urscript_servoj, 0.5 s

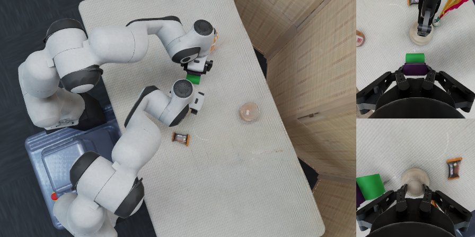R joints 27 24 5 -121 -3 145 32, 492 61 73, 0 0 -100, -68 -74 0, 46. L joints -3 26 -1 -110 -13 129 82, 597 173 110, -11 -17 -98, -85 53 0, 59. Camera 393 -141 1495, 4 10 -99, 93 -37 0
servoj([0.4729, 0.4202, 0.0852, -2.1056, -0.0586, 2.5298, 0.5614]) # right
rq_move(118) # right
servoj([-0.0604, 0.4513, -0.0107, -1.9146, -0.2306, 2.2515, 1.4330]) # left
rq_move(78) # left

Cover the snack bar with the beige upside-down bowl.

servoj([0.4813, 0.3341, 0.0362, -2.1474, -0.0128, 2.4811, 0.8501]) # right
rq_move(238) # right
rq_move(199) # left
